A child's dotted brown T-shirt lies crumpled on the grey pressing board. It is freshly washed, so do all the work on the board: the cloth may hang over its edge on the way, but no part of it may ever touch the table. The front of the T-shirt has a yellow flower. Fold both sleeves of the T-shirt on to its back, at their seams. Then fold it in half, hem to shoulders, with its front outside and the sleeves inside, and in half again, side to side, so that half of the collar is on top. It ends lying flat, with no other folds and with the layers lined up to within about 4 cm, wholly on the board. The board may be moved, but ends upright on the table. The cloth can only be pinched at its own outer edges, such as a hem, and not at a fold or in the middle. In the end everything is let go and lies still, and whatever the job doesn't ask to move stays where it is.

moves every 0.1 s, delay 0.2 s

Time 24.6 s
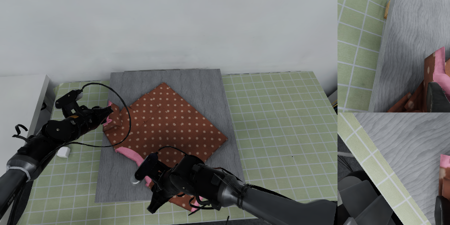C560 R491662276468595499553519582012 L449646335524568569586452516012

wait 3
R509497502502493499490 L498501494500498502490
R518494504504486498490 L496501487499496504490
R525491506505480497490 L495502482498494504490
R529489508506479497490 L494502481499493503490
R529487508506478499490 L495502481500493501490
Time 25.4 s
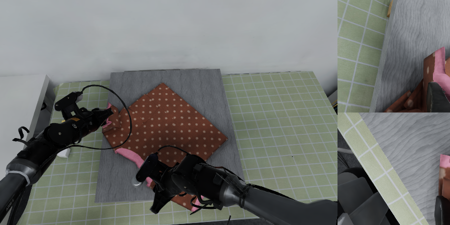C560 R494662277469595499546516587012 L449646333521569569587454518012

R529487508506478500490 L497502480500493499490
R529489510507478500490 L499501479501494498490
R530491510507478500490 L501500478501494497490
R530493511507478500490 L504500477500495496490
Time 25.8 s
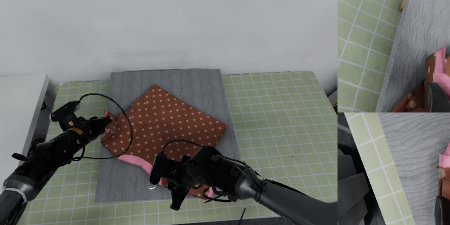C560 R503660280472596497524510596012 L448646326515570570586456525012

R530493512507478501490 L506500476499495495490
R530494514507478501490 L508501475497495495490
R530494515507478502490 L509502475496495495490
R530494517507478502490 L510503474493494497490
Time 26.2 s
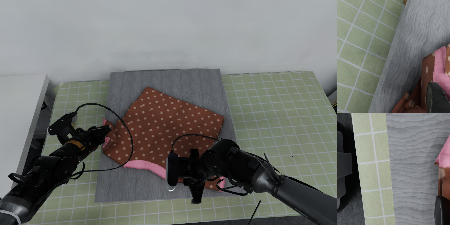C560 R513660284474596497500503600012 L449646318514569571582452530012

R529494519507478502490 L511504473492493498490
R528494521506478502490 L512505474491492500490
R528493522506478502490 L512505475491490501490
R524493523505479502490 L512504478492490503490
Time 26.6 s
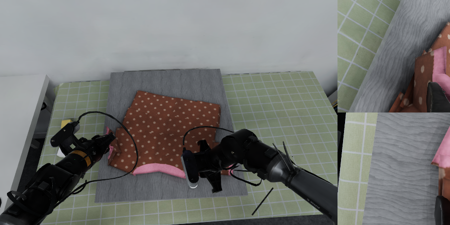C560 R524659291473596498474495596012 L455645309513573568578450539012

R519494522504482502490 L510501482494489503490
R515495520503485502490 L508499487496491503490
R509495512502491502490 L503499493498493502490
R507495510502493502490 L503500494498495503490
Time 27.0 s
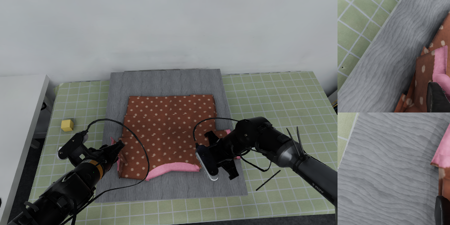C560 R532659298473596496455491589012 L459646302505577563574455550012

R505494510502494502490 L503500495498495504490
R505494511501494502490 L504501495498496504490
R505494510501494502490 L502502496498496504490
R505495508501495502490 L502502497498496504490
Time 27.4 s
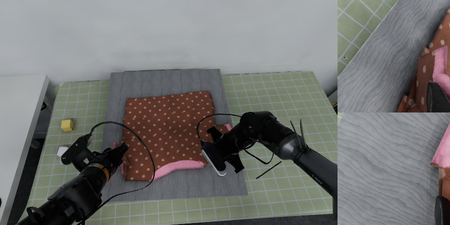C560 R534659301473596496449490585012 L461645300502578563573456552012

R504495508501495502490 L502502497498496504490
R504495508501495502490 L502502497498496504490
R503494507501496501490 L500502497498497504490
R501494504 L499502499498498504490
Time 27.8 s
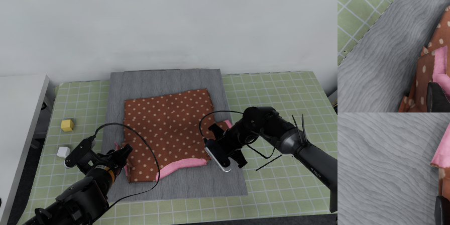C560 R536659303473596495444489582012 L463645298500578562572457555012

R500495502 L498502500498499503490
R500495502 L498503501499499503490
R500496502 L498503501499499503490
R500495502 L497503501499499502490
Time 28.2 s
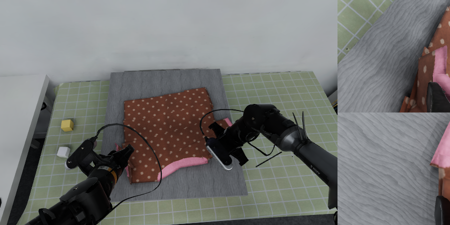C560 R537659304473596494442488581012 L464645298498579561572458556012

R500496501 L498502501
R500497500
hold
hold
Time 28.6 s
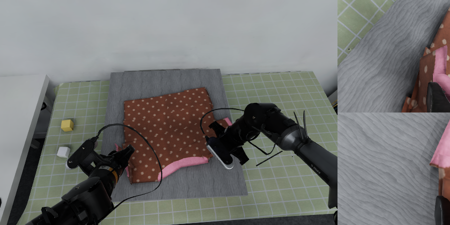C560 R537658305473596494442488581012 L464646298497579561572460557012

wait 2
L502498514503503504490
L505497528507507507490
L511499536507510510490
L516501537507513511490
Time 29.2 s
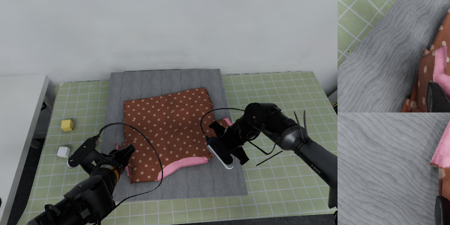C560 R537658305472596494442488581012 L464646300494579562574462556012

L522507530503513512490
L523510522501511512490
L520510515499509510490
L517510509498507508490
